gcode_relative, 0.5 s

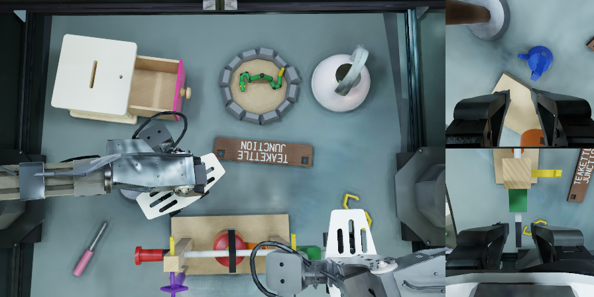R -91 -179 237, 1 0 -100, 100 1 1, 27. L -4 70 108, -15 11 -98, 52 -84 -17, 23. Camera 2 -8 858, 12 0 -99, -1 -100 0

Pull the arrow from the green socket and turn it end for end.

T1 G91 G1 X0.0 Y0.0 Z0.0 A0.0 B0.0 C0.0 S27.7
T2 G91 G1 X-14.0 Y19.5 Z31.5 A8.8 B9.7 C17.0 S24.1
